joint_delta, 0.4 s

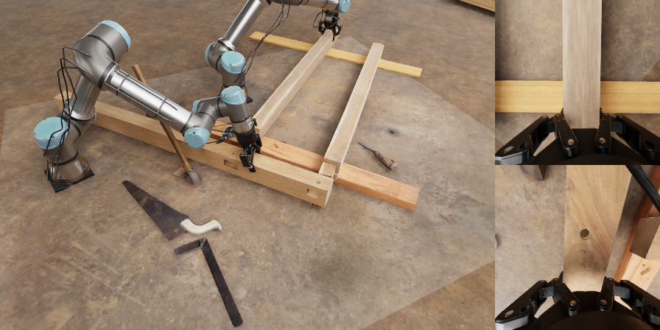R joints 130 -54 86 -140 -95 10, 513 144 88, 29 13 -95, -49 87 -3, 73. L joints 175 -44 62 -108 -90 -29, -61 1211 84, 0 0 -100, -91 -41 0, 64. Camera 1220 -475 1023, -55 45 -71, 63 78 0

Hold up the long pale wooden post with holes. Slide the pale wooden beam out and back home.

R502485495508496501459 L500500500500500500459
